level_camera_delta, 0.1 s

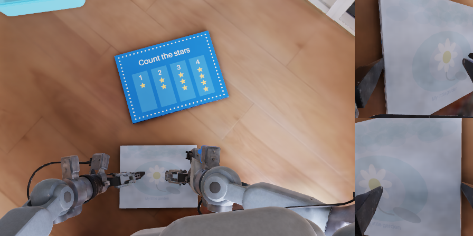R 14 1407 89, -30 94 15, 95 30 -2, 95. L -132 1395 92, 58 78 25, 80 -59 0, 93. Camera 1438, 0 98 18, 100 0 0

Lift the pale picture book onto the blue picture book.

R491485500500500503497 L512484500500501496498
